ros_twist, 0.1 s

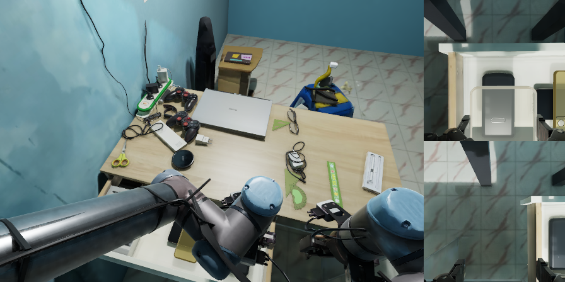R 345 -241 129, 0 0 -100, 2 100 0, 88. L 358 -41 59, 0 0 -100, 3 100 0, 81. Camera 151 7 762, 61 15 -78, 24 -97 1

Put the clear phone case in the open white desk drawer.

right_twist: {linear: {x: 0.000, y: 0.000, z: 0.000}, angular: {x: 0.00, y: 0.00, z: 0.00}}
right_gripper: {position: 0.088}
left_twist: {linear: {x: 0.007, y: 0.000, z: 0.000}, angular: {x: 0.00, y: 0.00, z: 0.00}}
left_gripper: {position: 0.064}
